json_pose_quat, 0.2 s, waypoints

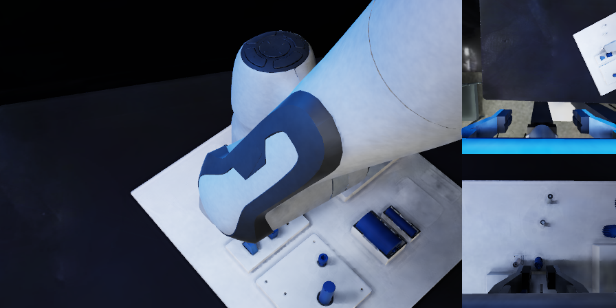R 515 -112 46, 0 -1 -100, 45 -89 1, 19. L 321 258 307, -4 0 -100, 0 -100 0, 78. Camera 128 27 750, 54 -13 -83, -23 -97 0
{"right": {"position": [0.515, -0.112, 0.046], "rotation": [0.003, 0.973, 0.231, 0.000], "gripper": 0.019}, "left": {"position": [0.321, 0.258, 0.307], "rotation": [0.002, 1.000, -0.002, -0.020], "gripper": 0.078}}

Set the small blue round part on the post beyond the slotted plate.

{"right": {"position": [0.514, -0.112, 0.039], "rotation": [0.000, 0.972, 0.235, 0.002], "gripper": 0.020}}
